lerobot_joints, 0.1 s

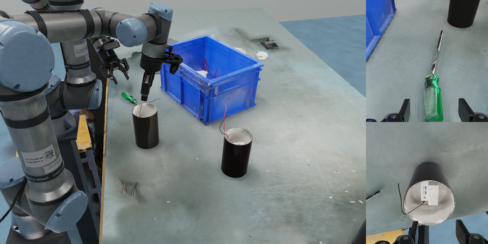R joints -42 -92 -101 -83 102 61, 375 67 232, -22 6 -97, -25 -97 0, 50. L joints -7 -96 -126 -92 62 154, 284 444 89, 39 -66 -65, -86 -51 0, 62. Camera 337 -899 839, 14 78 -61, 98 -18 0
{"right_j1.pos": -42.2, "right_j2.pos": -92.2, "right_j3.pos": -100.6, "right_j4.pos": -83.1, "right_j5.pos": 102.0, "right_j6.pos": 61.3, "right_grip.pos": 57, "left_j1.pos": -6.7, "left_j2.pos": -95.7, "left_j3.pos": -125.8, "left_j4.pos": -91.9, "left_j5.pos": 62.4, "left_j6.pos": 153.9, "left_grip.pos": 71}

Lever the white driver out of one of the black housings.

{"right_j1.pos": -40.7, "right_j2.pos": -98.9, "right_j3.pos": -97.7, "right_j4.pos": -81.1, "right_j5.pos": 106.5, "right_j6.pos": 63.9, "right_grip.pos": 48, "left_j1.pos": -6.6, "left_j2.pos": -95.6, "left_j3.pos": -125.8, "left_j4.pos": -91.9, "left_j5.pos": 62.5, "left_j6.pos": 154.0, "left_grip.pos": 72}
